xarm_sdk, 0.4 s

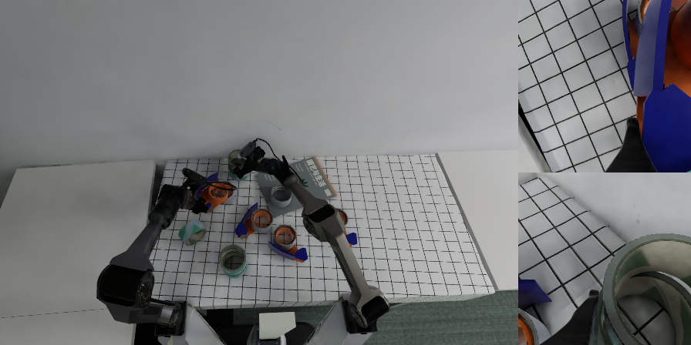R 569 88 79, 54 62 -57, 76 -65 0, 97. L 347 238 164, 39 -3 -92, -46 -87 -17, 43. Camera -95 20 1066, 52 -1 -85, -1 -100 0
right.set_servo_cartesian([568.7, 87.6, 79.2, 179.7, -55.2, 49.6])
right.set_gripper_position(841)
left.set_servo_cartesian([346.5, 238.4, 163.8, -169.6, -20.9, -31.3])
left.set_gripper_position(371)

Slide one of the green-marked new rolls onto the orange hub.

right.set_servo_cartesian([564.3, 93.0, 78.9, 180.8, -54.9, 49.5])
right.set_gripper_position(435)
left.set_servo_cartesian([346.5, 238.4, 164.0, -169.6, -20.9, -31.4])
left.set_gripper_position(0)
